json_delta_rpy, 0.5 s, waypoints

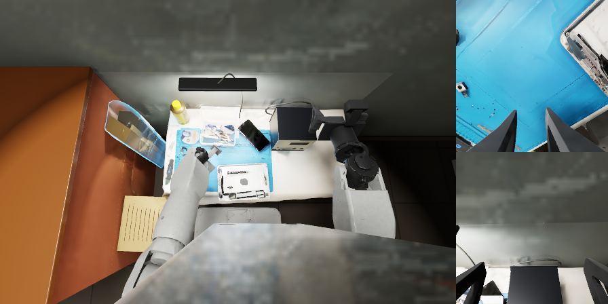R 445 -234 482, 93 2 -37, 1 -100 -1, 89. L 349 170 67, 0 1 -100, -68 -73 -1, 26. Base. Head 0 75. Camera 159 59 1072, 26 0 -97, 0 -100 0

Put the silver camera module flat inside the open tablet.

{"right": {"position": {"x": 0.0, "y": 0.0, "z": -0.2}, "rotation": {"roll": -0.1, "pitch": -0.1, "yaw": 0.0}}, "left": {"position": {"x": 52.8, "y": 81.3, "z": -14.2}, "rotation": {"roll": 0.6, "pitch": -0.8, "yaw": 19.3}, "grip": 0.30}}
